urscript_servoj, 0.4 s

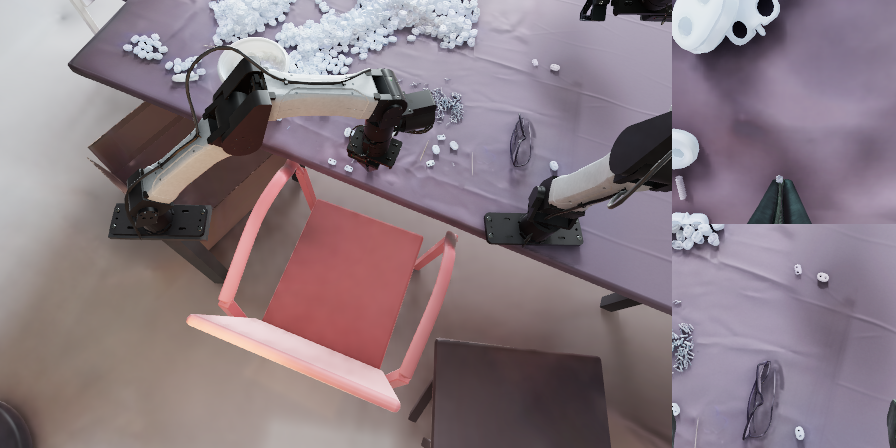R joints -12 76 99 -84 -6 -11, 272 -443 318, 50 -1 -87, 0 -100 1, 98. L joints -73 144 125 -73 -1 -50, 144 -55 13, 1 3 -100, -39 -92 -3, 1. Camera -316 11 812, 37 1 -93, 3 -100 0
servoj([-0.2159, 1.3269, 1.7337, -1.4667, -0.0988, -0.1927]) # right
rq_move(0) # right
servoj([-1.2719, 2.5052, 2.1751, -1.2682, -0.0173, -0.8733]) # left
rq_move(252) # left

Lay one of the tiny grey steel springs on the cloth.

servoj([-1.2700, 2.4943, 2.1634, -1.2595, -0.0001, -0.8743]) # left
rq_move(255) # left
